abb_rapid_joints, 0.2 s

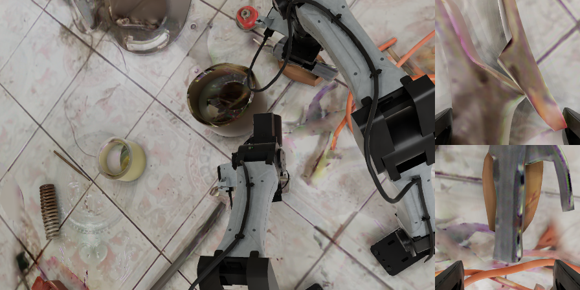R joints -10 122 116 -80 -3 -34, 423 -226 147, 8 4 -100, 42 -91 0, 66. L joints -34 108 67 -52 -19 -97, 294 35 37, 15 30 -94, 89 -45 0, 81. Camera 118 -82 868, 34 17 -92, -53 -77 -34
T_ROB_R: MoveAbsJ [-9.6,122.2,116.2,-80.0,-3.1,-34.0], vmax, fine, tool0;
T_ROB_R: g_MoveTo 66.0;
T_ROB_L: MoveAbsJ [-33.9,107.5,67.4,-52.1,-19.2,-97.5], vmax, fine, tool0;
T_ROB_L: g_MoveTo 81.1;

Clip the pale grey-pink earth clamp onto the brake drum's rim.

T_ROB_R: g_MoveTo 65.8;
T_ROB_L: MoveAbsJ [-33.5,101.9,75.7,-62.9,-16.1,-96.6], vmax, fine, tool0;
T_ROB_L: g_MoveTo 40.5;
